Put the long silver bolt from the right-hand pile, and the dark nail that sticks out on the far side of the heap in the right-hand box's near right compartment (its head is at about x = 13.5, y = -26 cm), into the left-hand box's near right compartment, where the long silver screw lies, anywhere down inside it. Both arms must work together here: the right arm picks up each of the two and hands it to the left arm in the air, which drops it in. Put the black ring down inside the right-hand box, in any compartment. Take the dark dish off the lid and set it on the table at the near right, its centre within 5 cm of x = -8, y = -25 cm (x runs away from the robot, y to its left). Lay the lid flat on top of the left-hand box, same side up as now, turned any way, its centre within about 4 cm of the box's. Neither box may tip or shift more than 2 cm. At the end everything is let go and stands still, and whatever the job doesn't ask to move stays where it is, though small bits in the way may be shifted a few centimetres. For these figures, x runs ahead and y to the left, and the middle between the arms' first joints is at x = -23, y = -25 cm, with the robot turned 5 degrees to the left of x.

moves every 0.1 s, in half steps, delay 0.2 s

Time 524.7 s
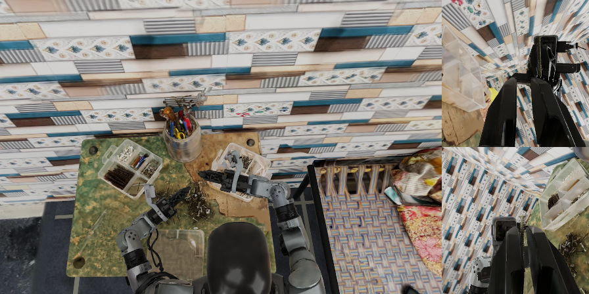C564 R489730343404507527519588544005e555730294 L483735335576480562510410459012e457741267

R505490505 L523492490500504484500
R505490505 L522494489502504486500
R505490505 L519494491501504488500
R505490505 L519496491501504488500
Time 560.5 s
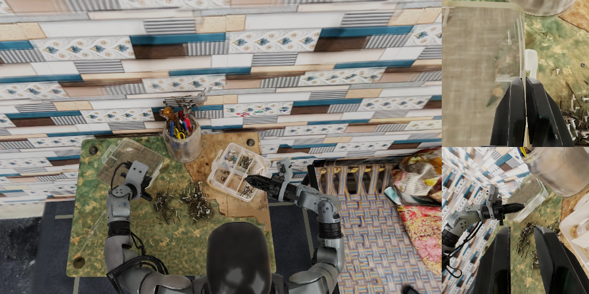C564 R523729339410516540536578551018e576730283 L449763353535568564587500451003e444722280

L504512499
L504512499
L500500500500500500499
hold
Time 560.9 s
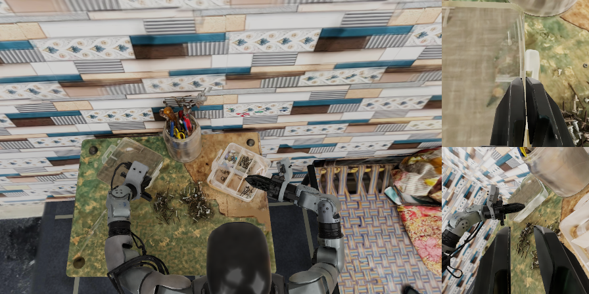C564 R523729339410516540536578551018e576730283 L449764353536568564587501451003e444722281

hold
hold
L500500500500500500517
L500502500500500500517
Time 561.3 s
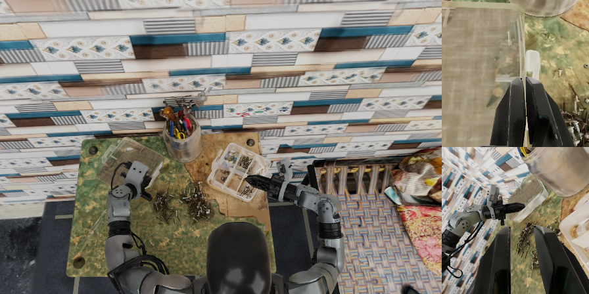C564 R523729339410516540536578551018e576730283 L449764353536568565587501451003e444722281

L500502500500500500512
hold
hold
hold
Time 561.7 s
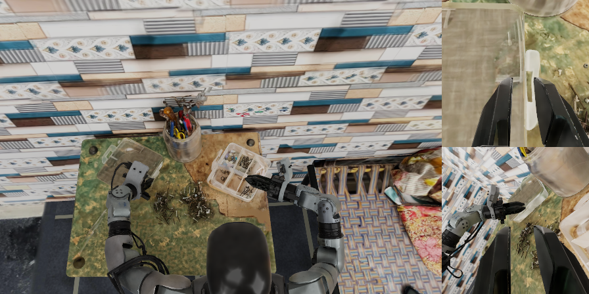C564 R523729339410516540536578551018e576730283 L449764353536568564587501451018e444722281

hold
L502480501
L502462499
L498442491505500497500
L493432486512500493500
L487426470523502485500
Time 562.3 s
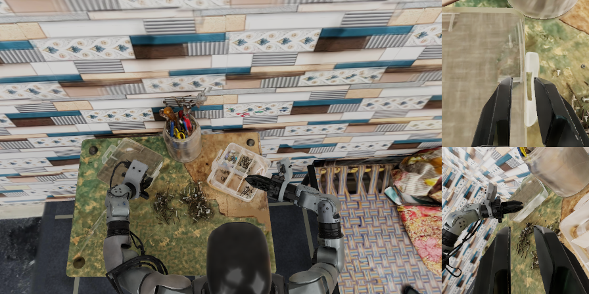C564 R523729339410516540536578551018e576730283 L448760353535568564587502451018e443721279

L483418462530502481500
L492434477526502486500
L502452499517502492500
L505476505509500496500
